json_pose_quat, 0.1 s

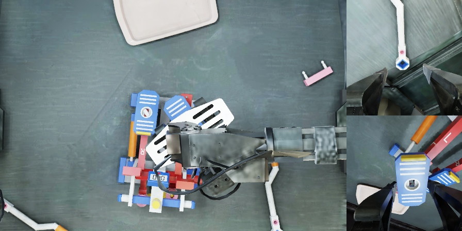R 20 -27 142, 18 -1 -98, -55 83 -11, 45. L -169 368 80, -2 -1 -100, -83 56 1, 54. Camera 3 6 871, 3 -2 -100, 0 -100 2
{"right": {"position": [0.020, -0.027, 0.142], "rotation": [0.083, -0.289, 0.953, -0.031], "gripper": 0.045}, "left": {"position": [-0.169, 0.368, 0.080], "rotation": [0.010, 0.467, -0.884, 0.000], "gripper": 0.054}}

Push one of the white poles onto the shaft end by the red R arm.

{"right": {"gripper": 0.033}, "left": {"position": [-0.167, 0.370, 0.075], "rotation": [-0.001, 0.467, -0.884, 0.001]}}
